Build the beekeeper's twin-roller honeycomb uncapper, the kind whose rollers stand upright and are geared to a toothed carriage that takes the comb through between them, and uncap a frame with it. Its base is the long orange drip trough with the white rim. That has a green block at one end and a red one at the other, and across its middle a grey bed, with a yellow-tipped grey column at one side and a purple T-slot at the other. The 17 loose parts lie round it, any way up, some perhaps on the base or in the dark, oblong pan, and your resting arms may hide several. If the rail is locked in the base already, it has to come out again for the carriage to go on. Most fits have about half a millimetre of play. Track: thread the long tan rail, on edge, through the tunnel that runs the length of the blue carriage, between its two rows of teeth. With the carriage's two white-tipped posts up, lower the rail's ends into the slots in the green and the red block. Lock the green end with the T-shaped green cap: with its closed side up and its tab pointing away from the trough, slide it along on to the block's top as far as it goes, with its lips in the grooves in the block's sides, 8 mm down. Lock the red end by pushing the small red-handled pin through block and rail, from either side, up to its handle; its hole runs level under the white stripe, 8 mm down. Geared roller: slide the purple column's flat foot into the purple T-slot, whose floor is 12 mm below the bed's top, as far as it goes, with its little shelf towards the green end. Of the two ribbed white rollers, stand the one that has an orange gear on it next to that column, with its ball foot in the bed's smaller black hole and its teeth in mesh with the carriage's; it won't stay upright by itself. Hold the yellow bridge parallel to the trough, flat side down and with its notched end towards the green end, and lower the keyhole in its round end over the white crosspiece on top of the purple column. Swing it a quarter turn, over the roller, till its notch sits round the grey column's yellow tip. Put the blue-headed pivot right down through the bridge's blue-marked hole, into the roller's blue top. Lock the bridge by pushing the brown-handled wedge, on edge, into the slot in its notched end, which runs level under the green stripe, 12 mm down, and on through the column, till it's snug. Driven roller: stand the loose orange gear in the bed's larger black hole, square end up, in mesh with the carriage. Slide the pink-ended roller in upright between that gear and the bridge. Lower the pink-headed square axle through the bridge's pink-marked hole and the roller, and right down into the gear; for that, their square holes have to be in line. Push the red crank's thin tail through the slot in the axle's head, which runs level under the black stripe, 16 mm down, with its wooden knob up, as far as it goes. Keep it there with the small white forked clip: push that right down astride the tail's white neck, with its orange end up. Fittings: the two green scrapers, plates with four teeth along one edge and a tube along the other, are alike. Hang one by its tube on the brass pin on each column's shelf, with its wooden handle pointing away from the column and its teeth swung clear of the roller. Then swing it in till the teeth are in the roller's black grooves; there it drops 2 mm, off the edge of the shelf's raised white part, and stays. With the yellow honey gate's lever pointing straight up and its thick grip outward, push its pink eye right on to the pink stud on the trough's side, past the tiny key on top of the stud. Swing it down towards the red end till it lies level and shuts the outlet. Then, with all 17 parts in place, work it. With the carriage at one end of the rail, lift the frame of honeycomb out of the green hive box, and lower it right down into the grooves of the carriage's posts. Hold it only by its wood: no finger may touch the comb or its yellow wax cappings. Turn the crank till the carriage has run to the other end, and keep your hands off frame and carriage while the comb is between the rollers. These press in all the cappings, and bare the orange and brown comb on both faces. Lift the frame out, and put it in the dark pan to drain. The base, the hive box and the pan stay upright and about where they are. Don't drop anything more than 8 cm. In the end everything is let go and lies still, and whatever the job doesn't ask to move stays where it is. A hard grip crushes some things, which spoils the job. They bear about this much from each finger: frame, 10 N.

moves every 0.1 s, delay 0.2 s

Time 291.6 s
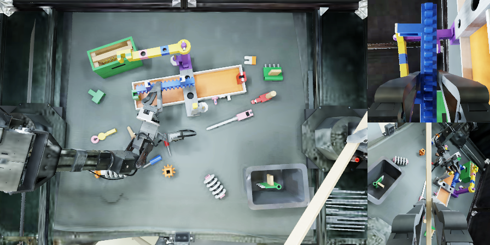C586 R570592245430572499451454574008 L480654289534500594505400498021

R496500501 L502495500501500497490
R496500501 L502495500501500497490
R497500501 L502495500501500497490
R497500501 L503495500501500497490
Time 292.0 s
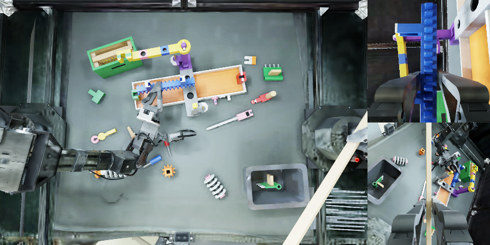C586 R570592245431572499451454574008 L480654289534500594504400498021

R496500501 L502495500501500497490
R496500501 L503495499501500497490
R497500501 L502495500501500497490
R497500501 L502495500501500497490
R496500501 L502495500501500497490
R496500501 L502495500501500497490
R497500501 L502495500501500497490
R497500501 L503496499501501497490
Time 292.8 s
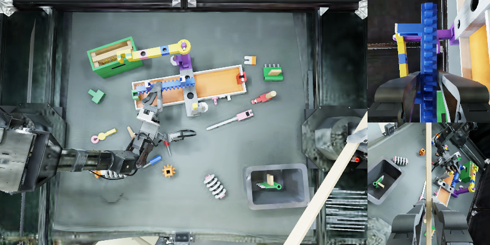C586 R570592245431572499451454574008 L480654289534500594504400498021

R496500501 L502497499
R496500501 L501497500
R497500501 L501498500
R496500501
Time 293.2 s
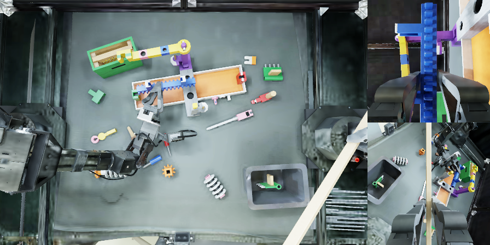C586 R570592245431572499451454574008 L481653289535499594503400498021

R496500502
R497500501
R497500501
R496500501
